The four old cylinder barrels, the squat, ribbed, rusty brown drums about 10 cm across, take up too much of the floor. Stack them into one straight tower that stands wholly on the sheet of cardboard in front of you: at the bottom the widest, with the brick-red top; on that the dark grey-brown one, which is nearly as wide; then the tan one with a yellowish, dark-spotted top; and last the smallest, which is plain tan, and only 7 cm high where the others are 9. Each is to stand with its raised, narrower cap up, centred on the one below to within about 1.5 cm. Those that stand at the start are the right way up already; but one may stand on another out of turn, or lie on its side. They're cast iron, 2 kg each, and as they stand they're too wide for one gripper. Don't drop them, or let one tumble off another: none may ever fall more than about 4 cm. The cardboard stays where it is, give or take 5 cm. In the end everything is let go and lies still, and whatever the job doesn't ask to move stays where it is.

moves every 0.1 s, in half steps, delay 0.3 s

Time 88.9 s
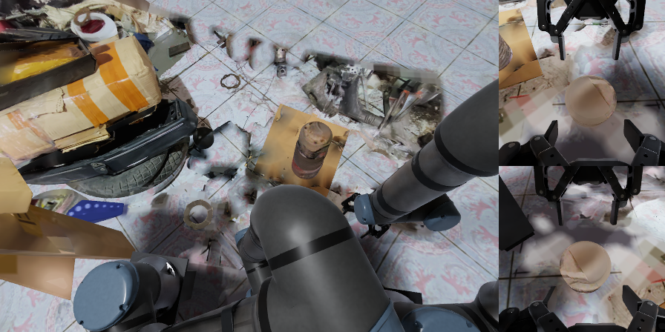C568 R569729282457582462434500575088 L551729266543582538566500425087

R502506495 L500508494
R502506495500498500500 L500510494499498503500
R500506496 L500508496
R500504496 L500506496
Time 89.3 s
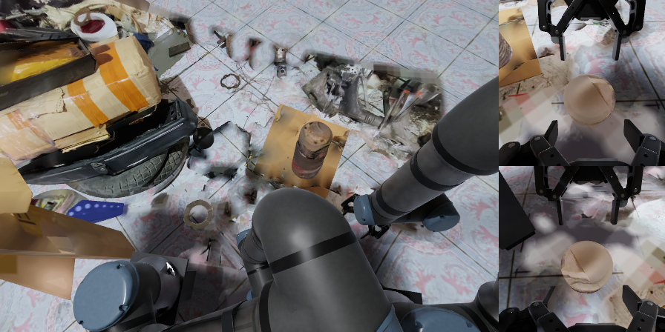C568 R570730282457582462433500575088 L552730266543582538567500426087

R500502496 L501504497
hold
hold
hold
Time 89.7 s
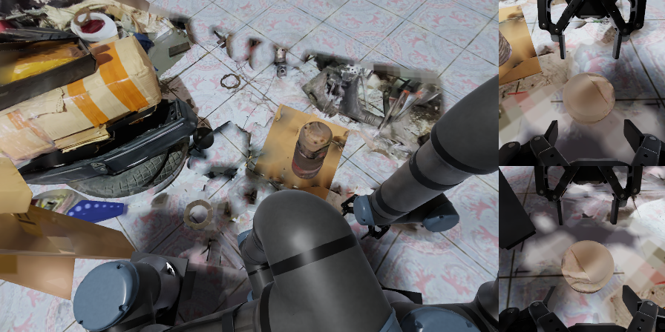C568 R570730281457582461433500574088 L551730265542582538567500426087

hold
hold
hold
hold
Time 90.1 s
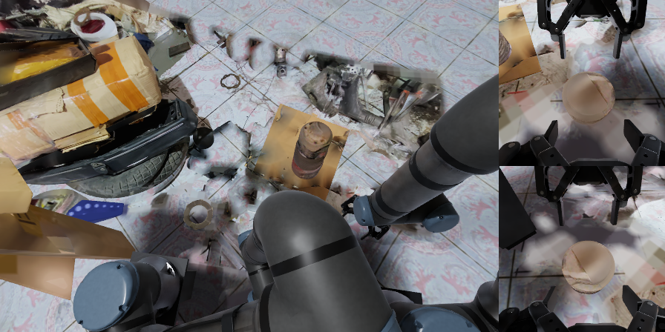C568 R570731281457582461433500574088 L552731265542583538567500426087

R500512500 L501512502
R498524501 L501524504
R498536501 L504536505
R498544501 L502546506
R498546501 L504550505
R498548501 L504550505
R497548499 L504552505
R497548499 L504550505
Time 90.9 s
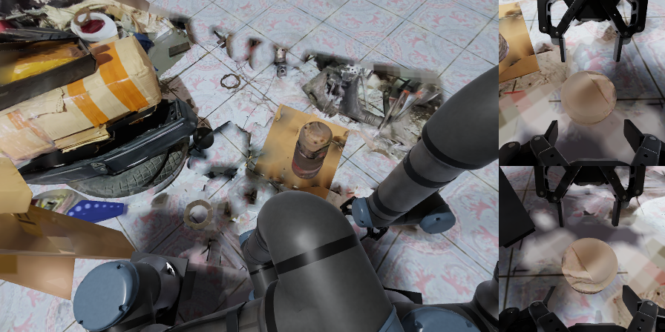C568 R570735281457582461433500574088 L552735265542582538567500426087

R498536501 L501540504
R497536499500500500478 L501538504500500500478
R496534500500500500478 L501536502500500500478
R496534500500500500478 L501536502500500500478
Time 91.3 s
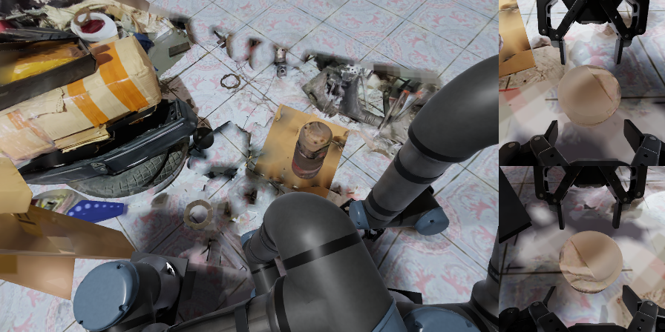C568 R569741280458582461433500574088 L553740266542582538567500426087

R496528500 L501532502
R496528500500500500485 L501530502500500500490
R496526500 L501528502
R497522499 L499524503
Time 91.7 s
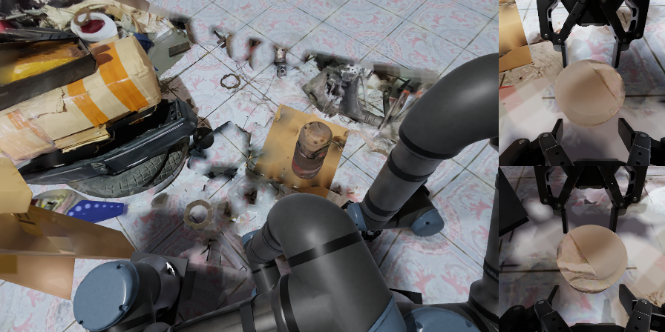C568 R569745280458582461432500574067 L554744266542582538567500426065

R497514499 L501516504
R497506497 L501508504
R497498497 L501500504
R497494497 L504496505
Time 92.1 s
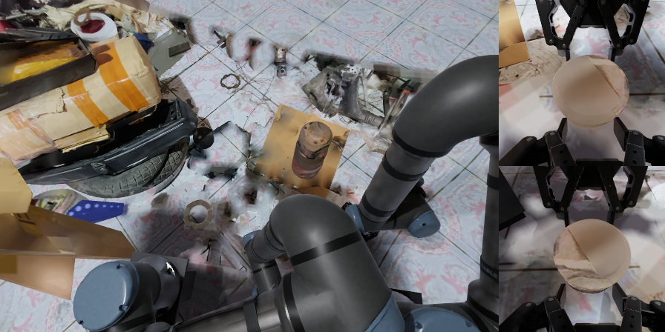C568 R569747280458582461432500574066 L554747267542582538567500426065

R496492495 L504492505
R496490495 L507488506
R493488494 L507484506
R493486494 L507482508
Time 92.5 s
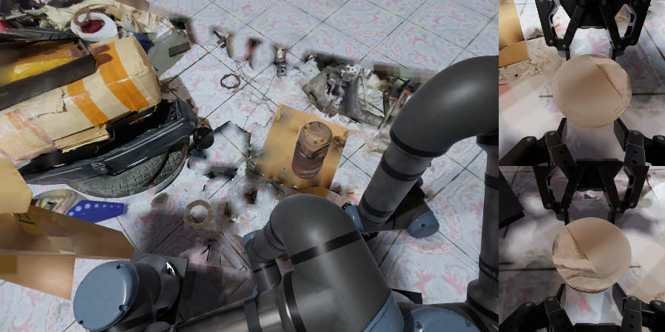C568 R569748280458582461432500574066 L554747267542582538567500426065

R494486496 L507482508
R493486494 L508480510
R495484493 L508478510
R495480493 L508476510
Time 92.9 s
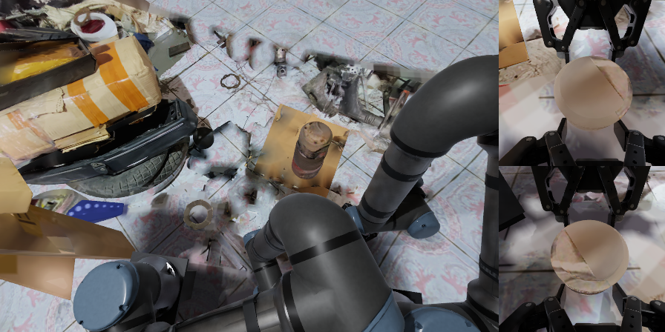C568 R568747280458582461432500574066 L554746267541583538567500426065

R495480493 L509474507
R495480493 L509474507
R495484493 L509478507
R495488493 L509482507
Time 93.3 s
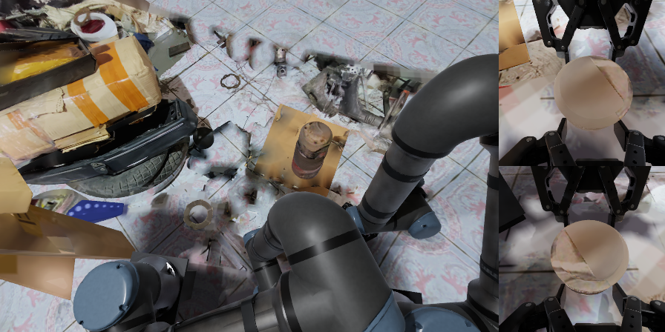C568 R568745280458582462432500574066 L554745267541583538567501426066

R495492493 L509486507
R495494493 L507488508
R495496493 L507488508
R495496493 L507490508
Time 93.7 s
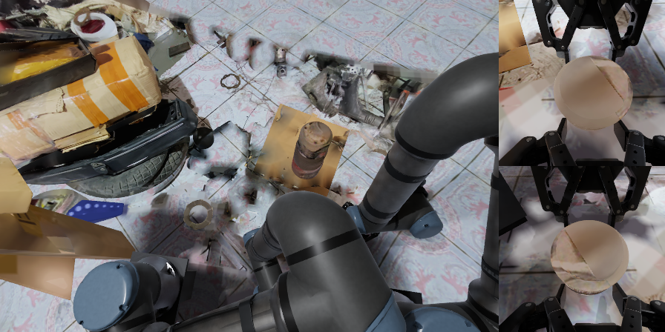C568 R568744280458582462432500574066 L554743267541583538567501426066

R495496493 L507490508
R495496493 L507490508
R495492491 L509484507
R495488491 L509480507
R495478493 L508470510
R495472493 L509464512
R494462500 L506454517
R493454505496504501500 L506446521503502497500
R492444512 L502438529
R490438519496506501500 L499432537503504497500
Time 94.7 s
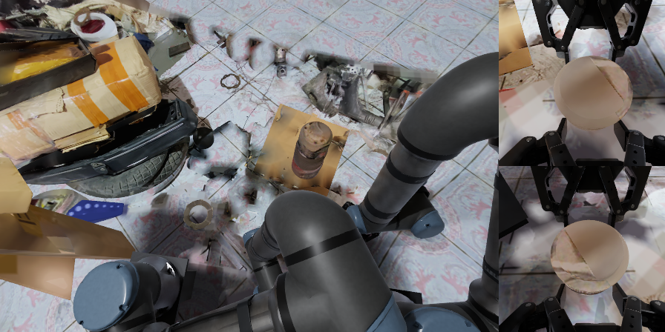C568 R568741280458583462432500574066 L554741267541583537567501426066

R488432524498508501500 L497428542501506497500
R486430526498508501500 L495424544500506496500
R485428529498510501500 L494424547500508496500
R485428529499510503500 L494422547500508496500
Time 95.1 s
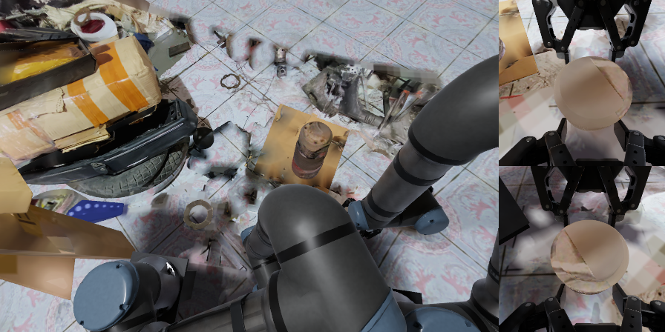C568 R568735282458583462433500574066 L554735270541583537566501425066

R486428531497510503500 L495422549501508497500
R484428532497510503500 L495422549501508497500
R486428531497510503500 L495422549503508497500
R486428531497512503500 L495422549503508497500
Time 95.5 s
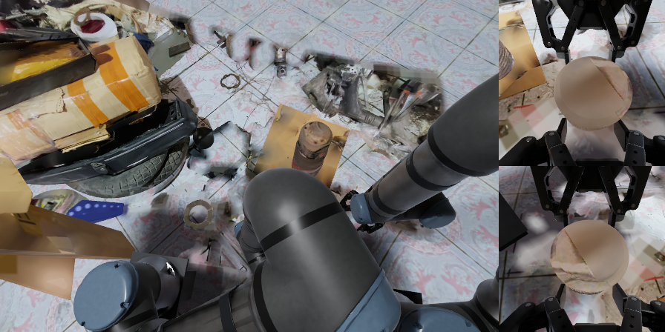C568 R567727286457583464436500577066 L552727275543583535563500423066

R486426531498512501500 L493422550503510497500
R486426531498512501500 L493422550503510497500
R485426533498512501500 L493422550501510497500
R485426533499512503500 L493422550501510497500
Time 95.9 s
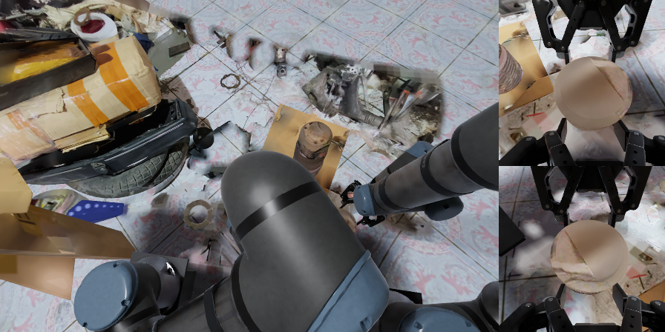C568 R566720290455582465439500579066 L551719279544583534561500421066

R485428533499512503500 L493422550501512497500
R485428533499512503500 L493422550501512497500
R486426531499514503500 L493422550503512497500
R487426533499514503500 L492422548503512497500
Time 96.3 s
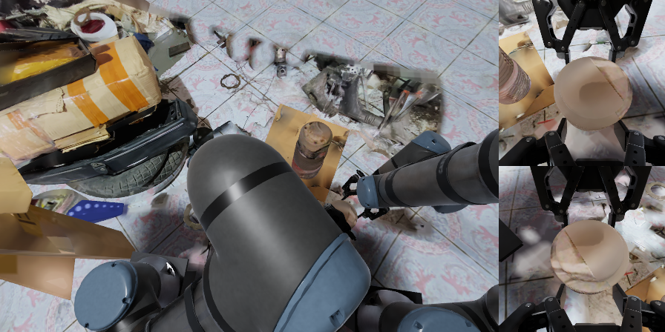C568 R565711295454583468443500582066 L549710285546583531557500418066

R486426531497514503500 L492422548503512497500
R485426533497514503500 L492422548503512497500
R485426533497514503500 L492424548501512497500
R485426533499514503500 L492424548501512497500
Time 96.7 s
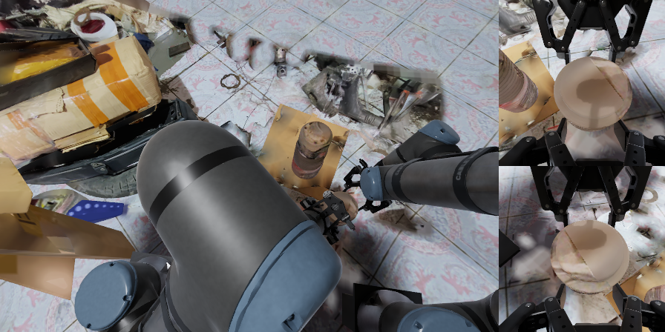C568 R564702299452583470447500585066 L548702290547583529552500415066

R485426533499514503500 L492424548501512497500
R485426533499514503500 L492424548501512497500
R485426533499514503500 L492424548501512497500
R485426533499514503500 L492424548501514497500
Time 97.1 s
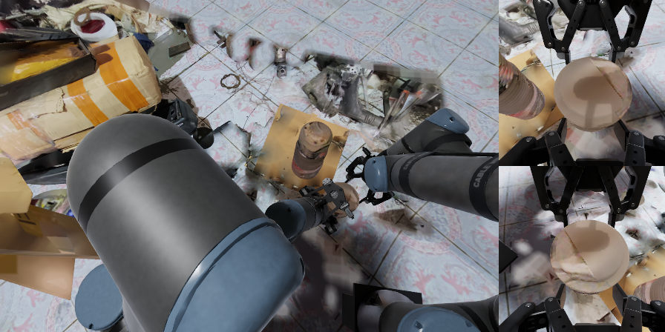C568 R563694304451582472452501588066 L546694295549583526548500412066

R486426535499514503500 L492424548501514497500
R486426535499514503500 L492424548501514497500
R484428538499514503500 L493426550503512497500
R483430541501512502500 L492428552503512497500
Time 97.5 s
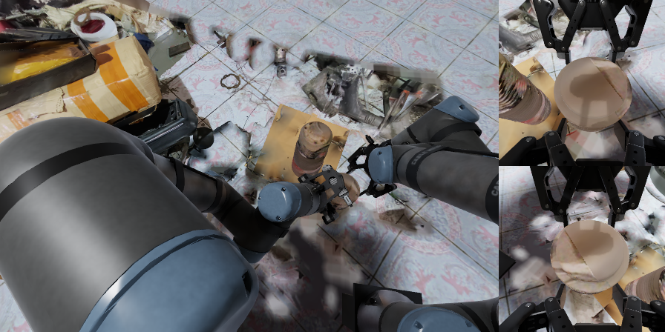C568 R562686308449582475457501590066 L545685300550583524543500410066

R483436545501512502500 L491434557503512497500
R482440548501512502500 L491440557501512497500
R481450546501510502500 L491448557501510497500
R483458545501510502500 L493456554501510497500
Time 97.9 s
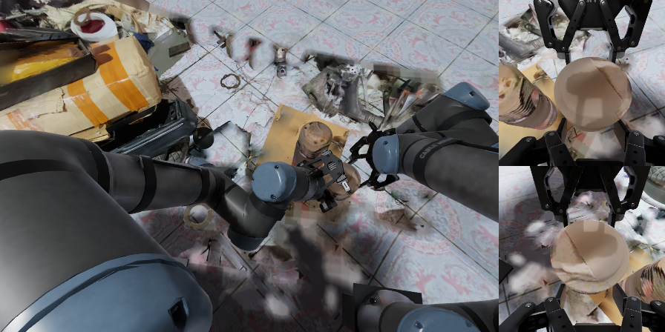C568 R560678312448582478462501592066 L543678306552583521538500408066

R482464543501508502500 L494464552501508497500
R483468539499508503500 L494468547501508497500
R483474539499508503500 L494474547501508497500
R481478539499506503500 L494478547501508497500
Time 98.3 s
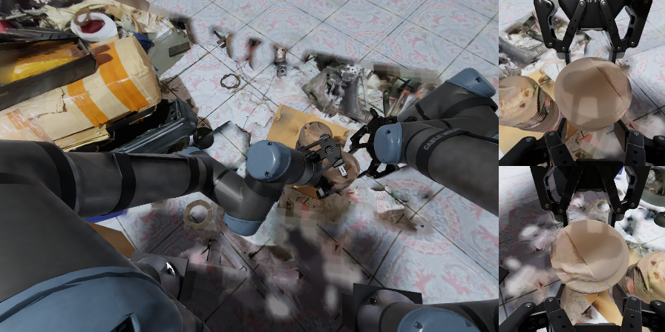C568 R559673318447582480466501594066 L542673312552583519534500406066

R479480542499506503500 L492480548501506497500
R481482541499506503500 L494482547501506497500
R479486542499506503500 L492484548501506497500
R479488542499506503500 L493486550501506497500
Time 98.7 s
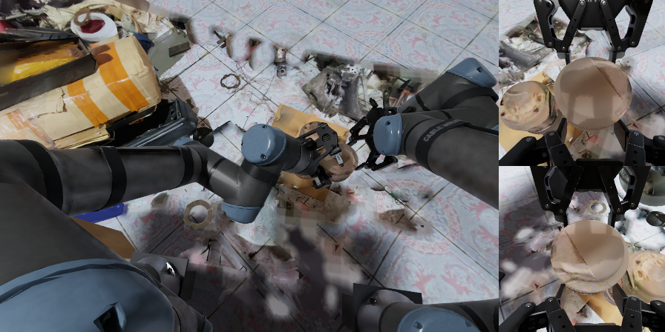C568 R558671322447583482468501595066 L541670317553583517532499405066

R480492544499506503500 L493488550501506497500
R478492545501506502500 L494490552501506497500
R478494545501506502500 L494492552501506497500
R479494546501506502500 L494492552501506497500
